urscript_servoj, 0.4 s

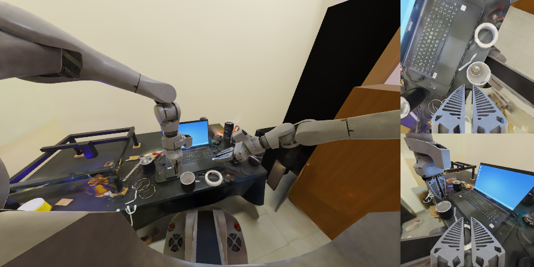R joints 25 -71 -139 -115 67 -5 23, 251 -68 168, 28 74 -61, 94 -35 0, 18. L joints -35 32 132 -104 -123 61 10, 179 148 127, -1 0 -100, -77 -63 1, 19. Base. Camera -237 26 613, 86 0 -51, 0 -100 0
servoj([0.4412, -1.2427, -2.4185, -1.9989, 1.1625, -0.0816, 0.4055]) # right
rq_move(217) # right
servoj([-0.6082, 0.5649, 2.3087, -1.8092, -2.1464, 1.0661, 0.1816]) # left
rq_move(215) # left
set_base([0.000, 0.000, 0.0000])

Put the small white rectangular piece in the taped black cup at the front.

rq_move(216) # right
servoj([-0.6036, 0.4851, 2.2935, -1.7826, -2.2430, 1.0474, 0.2405]) # left
rq_move(216) # left
set_base([0.000, 0.000, -0.0003])
